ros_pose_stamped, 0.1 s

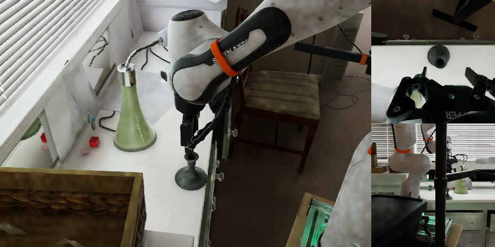R 417 -117 149, -4 -3 -100, -31 95 -1, 88. Camera 106 516 766, 36 -70 -62, -89 -46 0
pose: {position: {x: 0.4173, y: -0.1172, z: 0.1494}, orientation: {x: 0.156, y: -0.987, z: 0.010, w: 0.023}}
gripper: {position: 0.0876}

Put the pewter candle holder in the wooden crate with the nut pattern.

pose: {position: {x: 0.4200, y: -0.1199, z: 0.1383}, orientation: {x: 0.165, y: -0.986, z: 0.000, w: 0.007}}
